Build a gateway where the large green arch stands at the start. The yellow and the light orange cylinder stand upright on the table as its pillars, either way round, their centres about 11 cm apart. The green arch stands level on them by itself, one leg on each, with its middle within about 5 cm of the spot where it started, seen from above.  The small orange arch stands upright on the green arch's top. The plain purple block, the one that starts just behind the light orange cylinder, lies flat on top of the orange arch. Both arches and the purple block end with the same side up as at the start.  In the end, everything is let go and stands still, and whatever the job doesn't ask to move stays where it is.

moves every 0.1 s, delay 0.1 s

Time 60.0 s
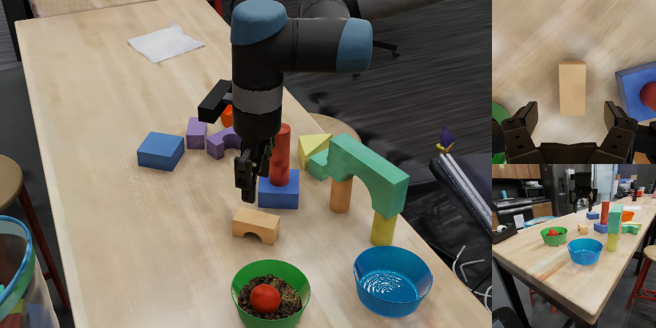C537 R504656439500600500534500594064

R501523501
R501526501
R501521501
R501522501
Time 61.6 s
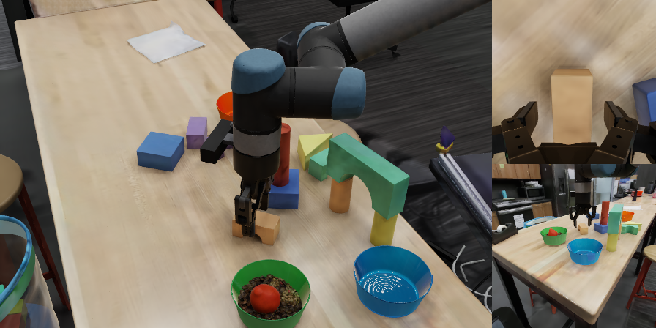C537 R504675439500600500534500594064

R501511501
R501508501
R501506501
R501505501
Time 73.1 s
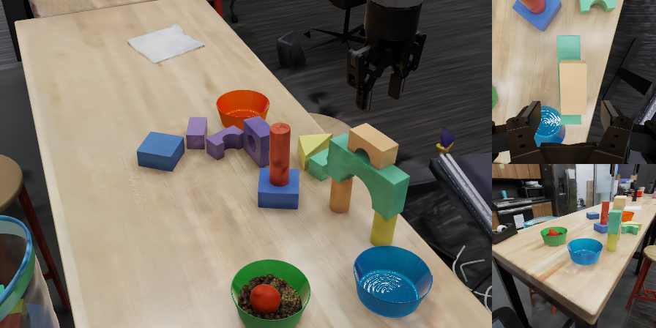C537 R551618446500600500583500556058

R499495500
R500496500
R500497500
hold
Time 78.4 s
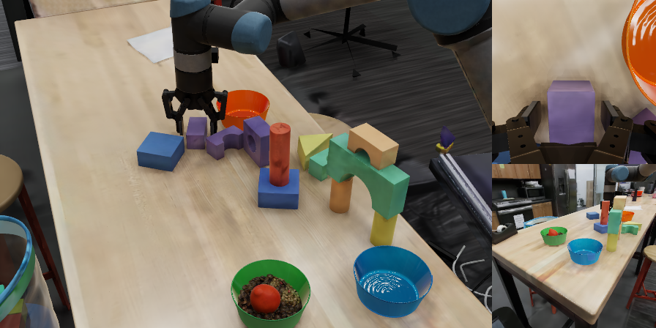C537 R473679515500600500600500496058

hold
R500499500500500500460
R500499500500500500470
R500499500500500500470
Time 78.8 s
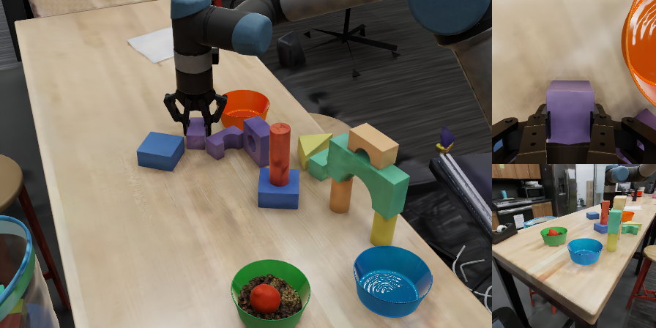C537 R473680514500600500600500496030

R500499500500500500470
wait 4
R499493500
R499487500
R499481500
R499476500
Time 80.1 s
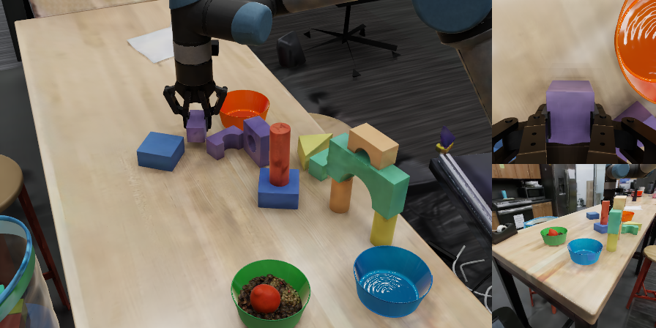C537 R474673514501600500600499496030

R498472501
R499471501
R499471500
R499471500
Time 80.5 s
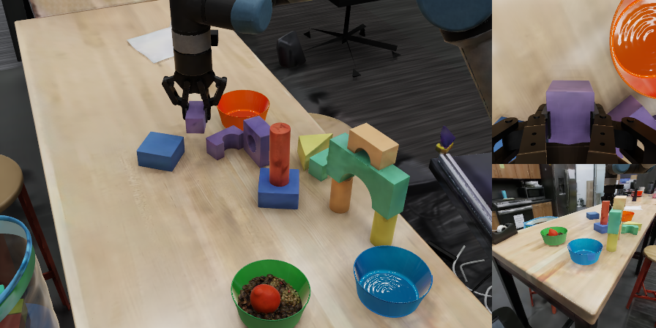C537 R474668514501600500600499496030

R499471500
R499472501
R499472501
R499472501
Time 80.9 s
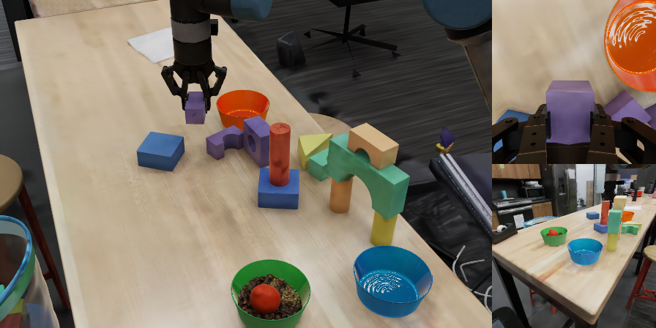C537 R474663514501600500600499496030

R499471501
R499471501
R499471501
R499470501
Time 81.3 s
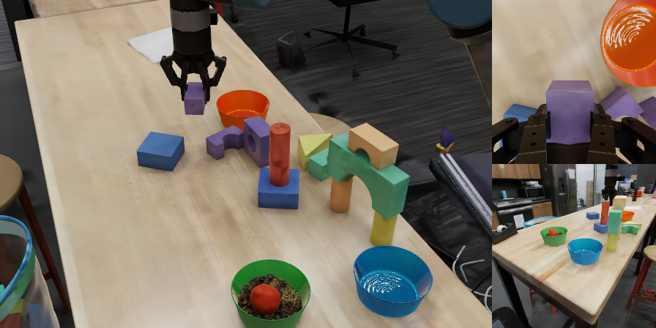C537 R474657514501600500600499496030

R499472501
R499478500
R499484500
R499489500
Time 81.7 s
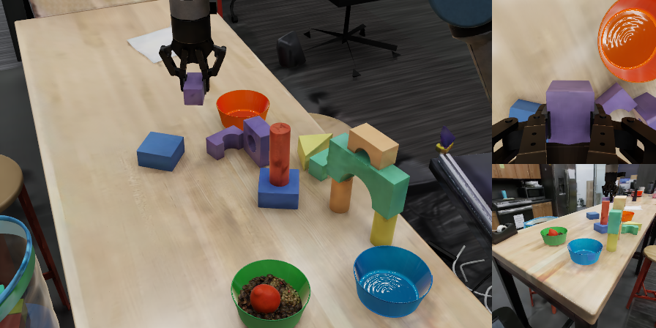C537 R474651514501600500600499496030

R499492500
R499494501
R499495501
R499497500
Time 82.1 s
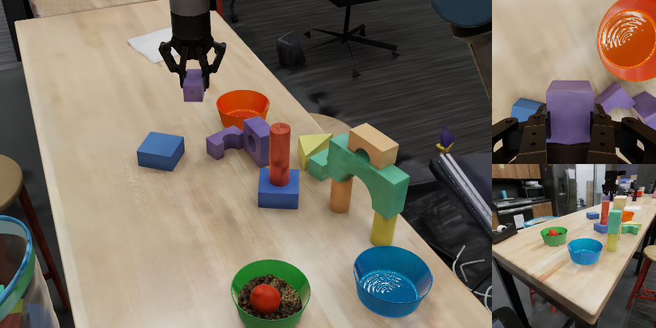C537 R473650514500600500600500496030

hold
hold
hold
hold
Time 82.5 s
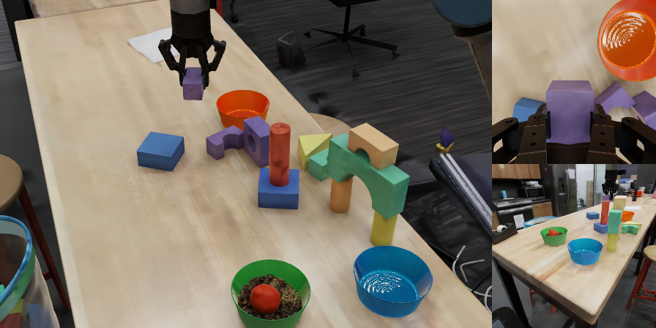C537 R473649515500600500600500496030

hold
R503497494500499500490
R514486479500495500490
R530470455500490500490
R552455428500484499490
R577443403500478499490
R567453418499481499490
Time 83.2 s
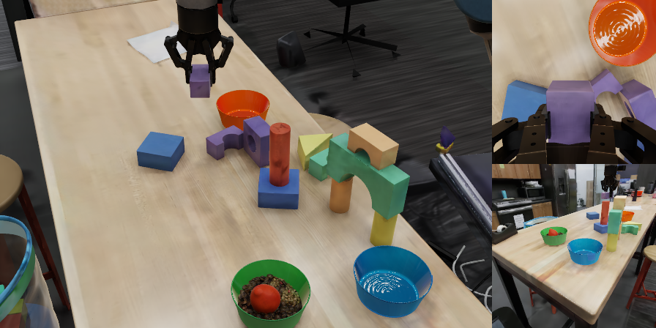C537 R479643506499600500600501503030

R585452407499478499490
R566467431500483499490
R586466419500480499490
R605468410500476499490
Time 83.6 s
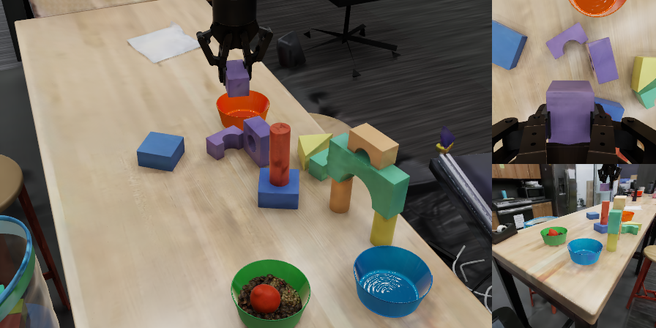C537 R497630485499600500598500520030

R589477427500480499490
R604481423500478499490
R610488426500477499490
R588494443500482499490
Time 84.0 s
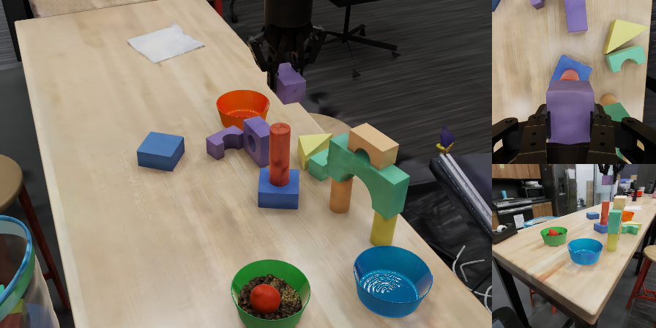C537 R519623466499600500593500536030

R590499447500482499490
R580503456500484499490
R567505465500486499490
R548506476500490499490
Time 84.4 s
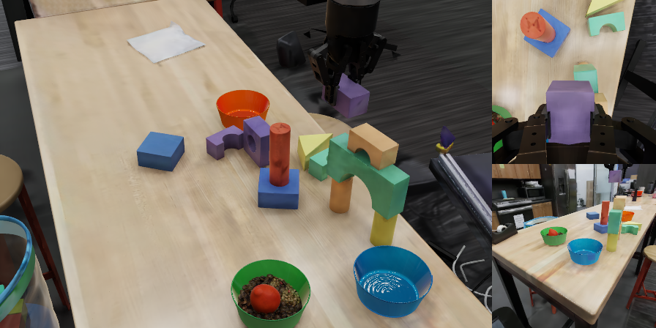C537 R540621452499600500587501550030

R530505485500494499490
R517505492500497499490
R509504496
R505504498
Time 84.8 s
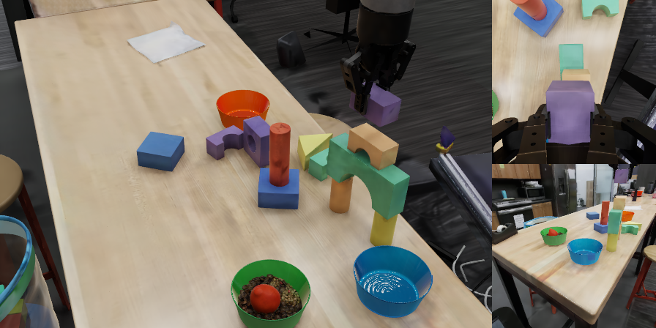C537 R549621448499600500583501555030

R503504499
R502503500
R501502500
hold
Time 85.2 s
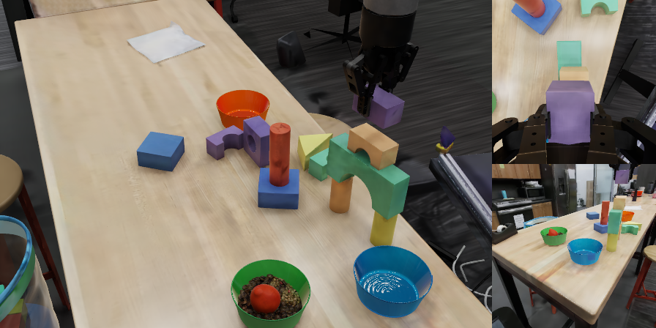C537 R550622447500600500583500556030

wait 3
R499506500
R499512500
R499518500
R499522500
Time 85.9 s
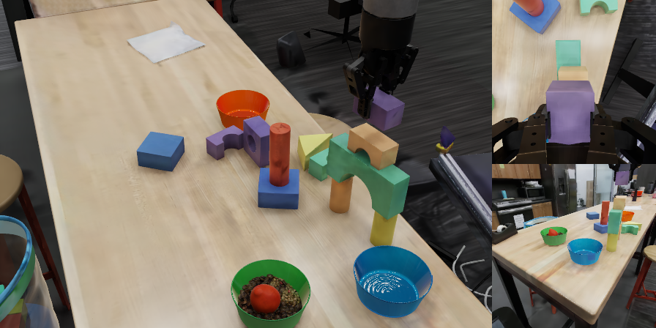C537 R550623447500600500583500556030

R499523500
R499522500
R499518500
R499514500
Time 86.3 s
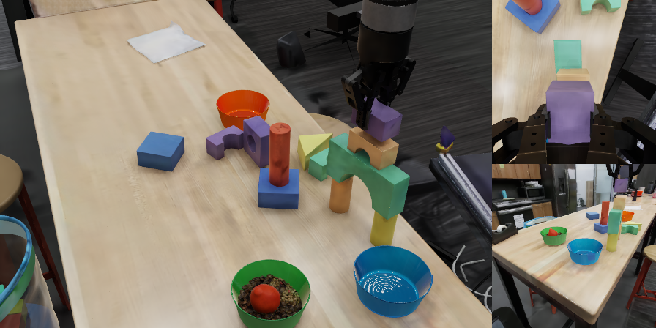C537 R550629447500600500583500556030

R499510500
R500507500
R500505500
R500503500
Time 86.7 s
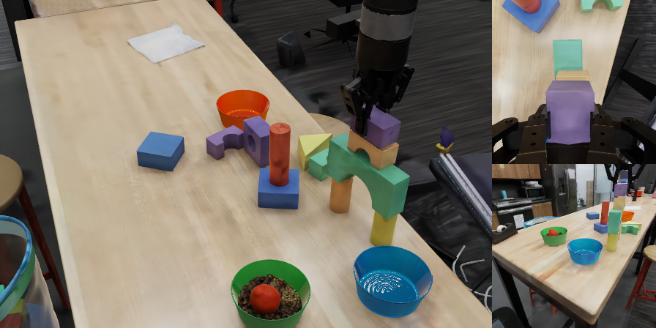C537 R550631447500600500583500556030

hold
hold
R499500500500500500514
R499500500500500500512
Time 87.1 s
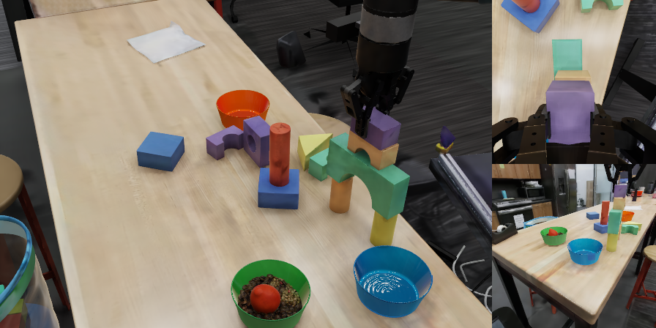C537 R550632447500600500583500556030

R499500500500500500512
R499500500500500500512
R499500500500500500507
hold
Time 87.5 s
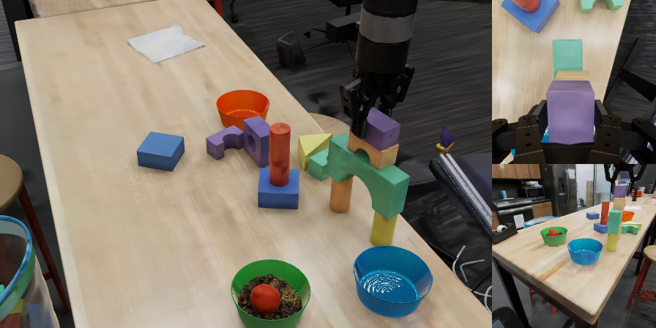C537 R550632447500600500583500556042

hold
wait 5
R500493500500500500540
R500487500500500500540
R501482500500500500540
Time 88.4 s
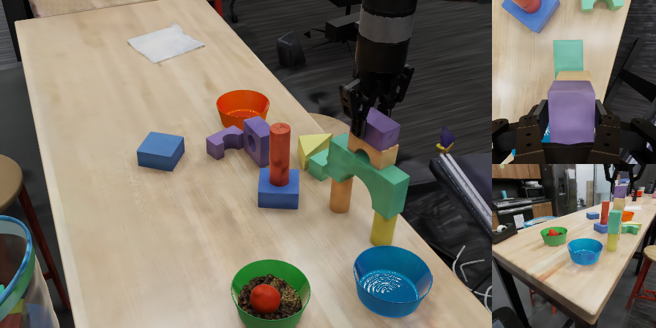C537 R550632447500600500583500556042

R501479500500500500540
R501477500500500500528
R501475500500500500513
R501477500
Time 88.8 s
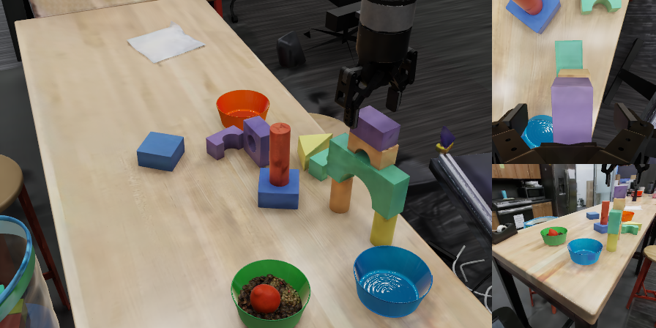C537 R550627447500600500583500556082

R501482500
R501488500
R501493500
R501497500
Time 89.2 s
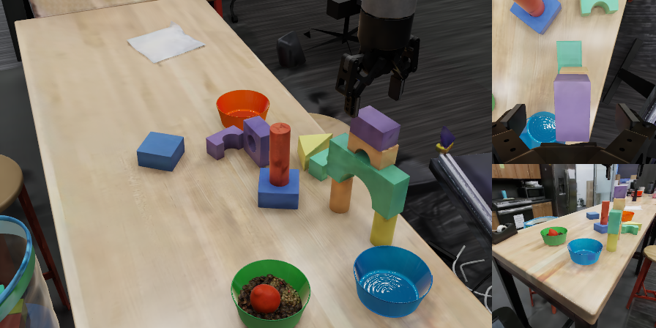C537 R550623447500600500583500556085

hold
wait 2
R500488500
R499462500
R499437500
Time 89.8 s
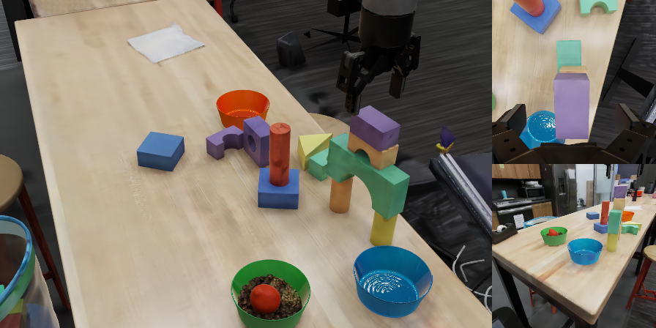C537 R550621447500600500583500556085

R500431500
R501445500
R501464500
R500481500
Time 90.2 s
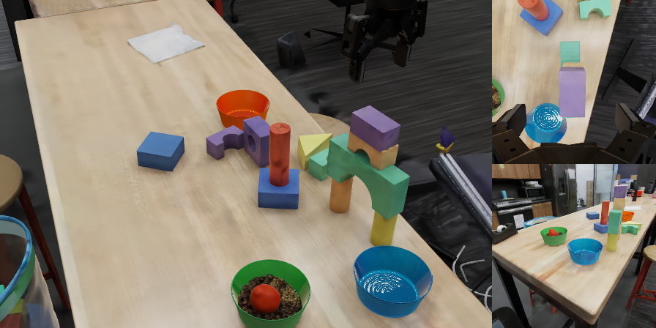C537 R550607447500600500583500556085

R500492500
R499497500
hold
hold
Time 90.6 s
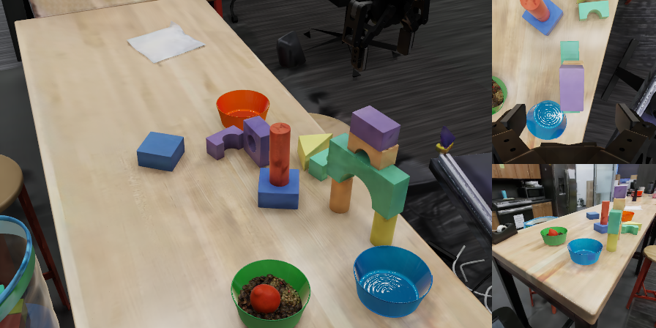C537 R550603447500600500583500556085

hold
hold
hold
hold
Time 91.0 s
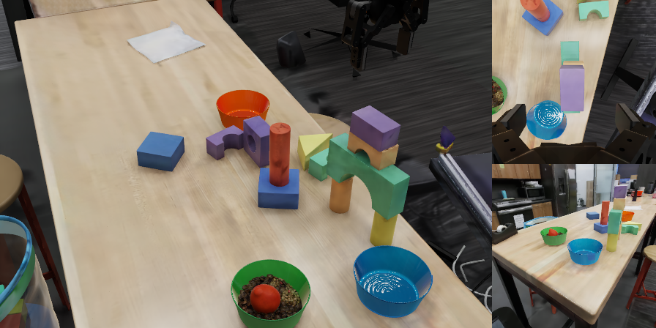C537 R550603447500600500583500556085

hold
hold
hold
hold
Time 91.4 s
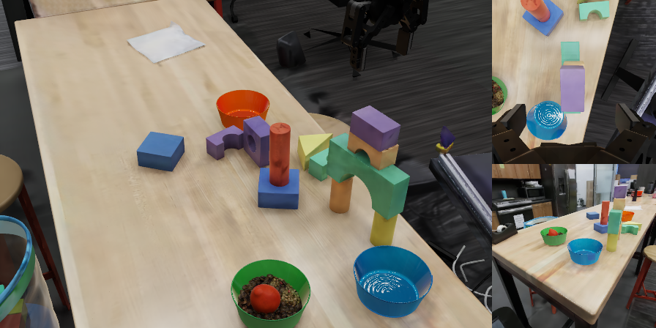C537 R550603447500600500583500556085

hold
hold
hold
hold
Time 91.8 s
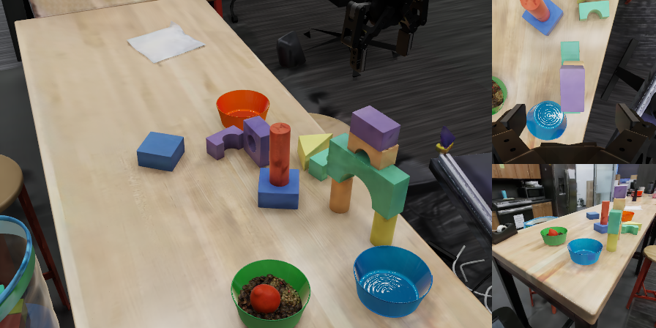C537 R550604447500600500583499556085

done
